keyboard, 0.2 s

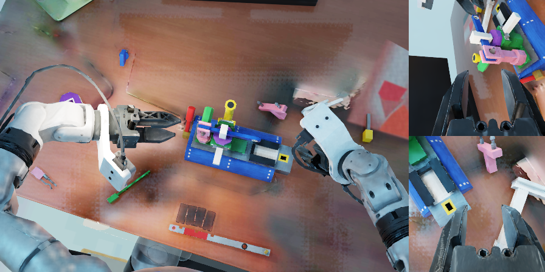R 185 891 197, -40 78 48, 75 -3 66, 37. L -55 825 206, 94 34 6, -30 88 -37, 36. Camera 961, 0 97 23, 100 0 0

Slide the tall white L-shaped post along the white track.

R> d25 f22 w4 i3 e10 j3 L> a8 r3 s14 k12 q5 l4
